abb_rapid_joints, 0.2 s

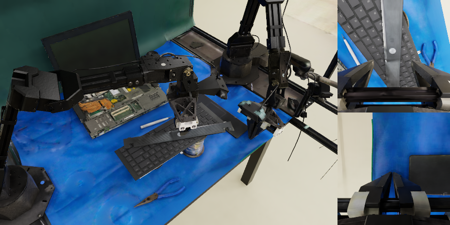R joints 60 9 37 -29 34 81, -280 -238 14, -4 36 -93, 100 4 -3, 0. L joints -19 30 -27 -1 87 9, -163 -8 147, -1 0 -100, -88 47 1, 63. Camera -537 343 747, 52 -43 -73, -63 -77 0
T_ROB_R: MoveAbsJ [60.4,9.4,37.3,-29.3,34.2,81.2], vmax, fine, tool0;
T_ROB_R: g_MoveTo 0.0;
T_ROB_L: MoveAbsJ [-18.7,30.3,-27.4,-0.6,87.1,8.8], vmax, fine, tool0;
T_ROB_L: g_MoveTo 62.6;

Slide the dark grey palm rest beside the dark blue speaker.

T_ROB_R: MoveAbsJ [60.2,9.3,37.4,-29.1,34.3,80.8], vmax, fine, tool0;
